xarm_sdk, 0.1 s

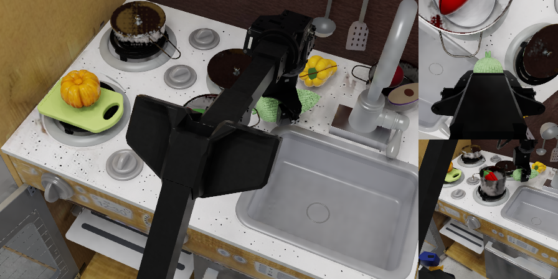R 474 18 117, 13 4 -99, 76 64 12, 42. Camera -5 -86 672, 55 24 -80, 41 -91 0
arm.set_servo_cartesian([474.3, 17.6, 116.7, 172.9, 3.0, 129.5])
arm.set_gripper_position(639)

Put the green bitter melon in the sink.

arm.set_servo_cartesian([440.2, -24.0, 108.7, 173.8, 3.4, 118.9])
arm.set_gripper_position(0)
